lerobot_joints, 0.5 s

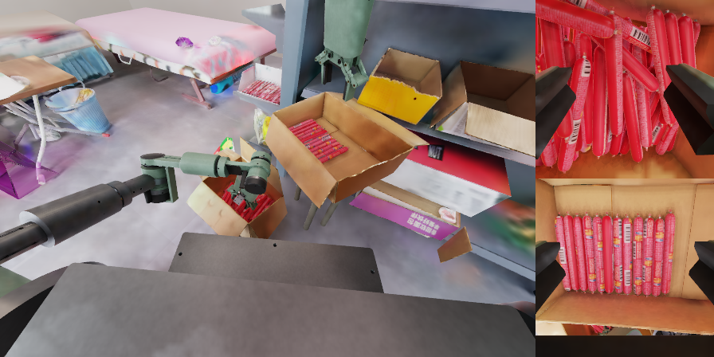R joints 47 94 -50 -44 150 91 105, 596 -133 642, 15 -19 -97, -86 -50 -3, 75. L joints 27 93 -15 -84 -54 110 114, 498 157 202, 13 31 -94, 43 84 34, 58. Torso joints 0. Base. Head 5 52. Camera 108 5 876, 61 5 -79, 9 -100 0
{"right_j1.pos": 46.9, "right_j2.pos": 94.4, "right_j3.pos": -50.4, "right_j4.pos": -44.5, "right_j5.pos": 150.4, "right_j6.pos": 91.3, "right_j7.pos": 104.7, "right_grip.pos": 100, "left_j1.pos": 26.8, "left_j2.pos": 92.6, "left_j3.pos": -15.2, "left_j4.pos": -84.3, "left_j5.pos": -53.7, "left_j6.pos": 110.0, "left_j7.pos": 113.8, "left_grip.pos": 77, "t1.pos": 0.0, "forward.pos": 0.0, "left.pos": 0.0, "turn_left.pos": 0.0, "pan.pos": 5.0, "tilt.pos": 51.9}

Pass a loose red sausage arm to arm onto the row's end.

{"right_j1.pos": 46.9, "right_j2.pos": 94.4, "right_j3.pos": -50.4, "right_j4.pos": -44.4, "right_j5.pos": 150.4, "right_j6.pos": 91.3, "right_j7.pos": 104.7, "right_grip.pos": 100, "left_j1.pos": 27.4, "left_j2.pos": 92.9, "left_j3.pos": -14.6, "left_j4.pos": -80.9, "left_j5.pos": -54.1, "left_j6.pos": 108.6, "left_j7.pos": 115.2, "left_grip.pos": 31, "t1.pos": 0.0, "forward.pos": 0.0, "left.pos": 0.0, "turn_left.pos": 0.0, "pan.pos": 4.9, "tilt.pos": 51.8}
